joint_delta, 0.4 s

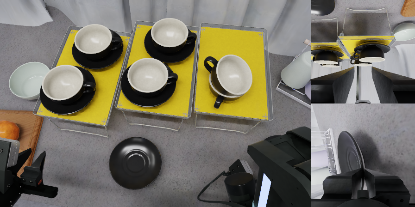R joints 18 129 14 56 50 -36, 250 -313 50, 53 -62 -58, -37 44 -82, 6. L joints 9 41 25 -17 14 10, 276 241 260, 80 -16 -57, 20 98 0, 29. Camera 149 -9 752, 43 1 -90, -2 -100 -2

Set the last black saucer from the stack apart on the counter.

R504486496499546503494 L500500500500500500501
